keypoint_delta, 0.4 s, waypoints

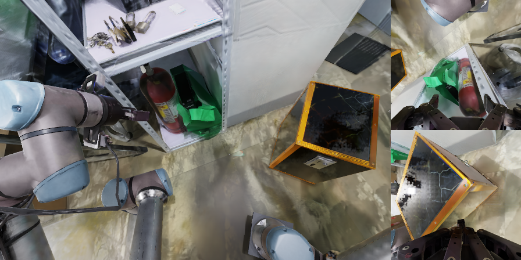R 649 624 317, -51 83 -24, 80 55 23, 0. L -254 443 281, 15 87 47, -96 1 29, 88. Camera 1048, -12 90 42, 99 14 0

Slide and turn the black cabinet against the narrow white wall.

R484526503501500502501500502
